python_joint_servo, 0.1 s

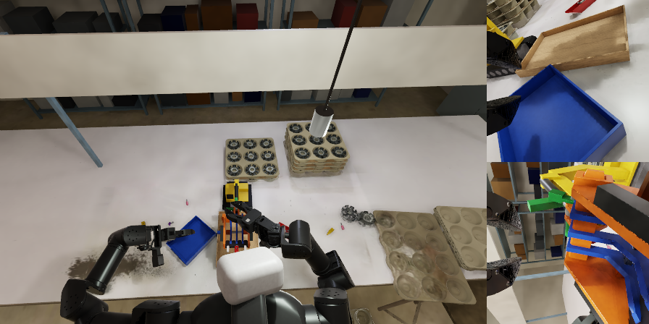R joints -30 -24 22 -137 103 -66 35, 459 54 339, 67 68 -30, -69 72 9, 37. L joints -26 69 -30 -92 -72 -56 2, 448 262 106, 33 -65 -69, 14 75 -64, 36. Camera -57 16 1258, 64 -3 -77, -5 -100 0
right.servo_j([-0.526, -0.420, 0.387, -2.398, 1.803, -1.145, 0.616])
right.gripper.move(0.037)
left.servo_j([-0.451, 1.205, -0.529, -1.604, -1.255, -0.979, 0.040])
left.gripper.move(0.036)

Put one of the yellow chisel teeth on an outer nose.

left.servo_j([-0.503, 1.117, -0.451, -1.464, -1.466, -0.993, -0.081])
left.gripper.move(0.037)
